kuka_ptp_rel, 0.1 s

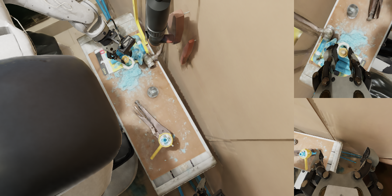R joints -109 -79 124 -134 -50 -29 62, 353 -336 204, 79 24 -57, 28 -96 -2, 121. L joints 101 -11 -63 -108 53 -25 -1, 285 274 71, 33 -61 -72, -88 -47 0, 28. Camera 213 -76 1070, 8 15 -99, 90 -45 0

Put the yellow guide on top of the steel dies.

L: PTP_REL {A1 -2.56, A2 -4.87, A3 1.02, A4 -2.34, A5 0.16, A6 2.48, A7 -6.55}
L: GRIP(11.9)
